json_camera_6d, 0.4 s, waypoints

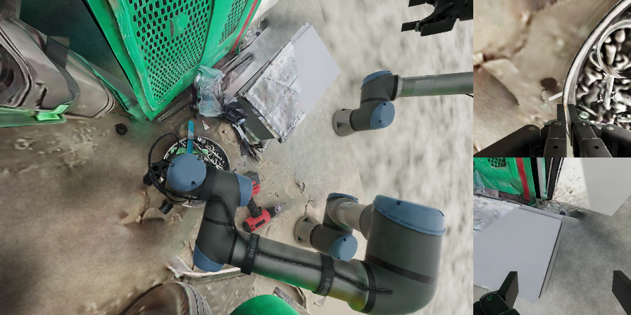R 477 -405 548, -77 -20 61, 39 -90 19, 87. L -211 145 658, -36 38 85, 52 -67 52, 5. Camera 729, 41 0 -91
{"right": {"position": [0.477, -0.405, 0.548], "rotation": [-0.509, -0.385, -0.770, 0.390, -0.900, 0.192], "gripper": 0.087}, "left": {"position": [-0.211, 0.145, 0.658], "rotation": [-0.772, -0.634, -0.045, 0.523, -0.674, 0.522], "gripper": 0.005}}

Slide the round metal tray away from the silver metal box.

{"right": {"position": [0.477, -0.405, 0.548], "rotation": [-0.509, -0.385, -0.770, 0.390, -0.900, 0.192], "gripper": 0.087}, "left": {"position": [-0.211, 0.153, 0.655], "rotation": [-0.781, -0.622, -0.056, 0.508, -0.685, 0.522], "gripper": 0.000}}
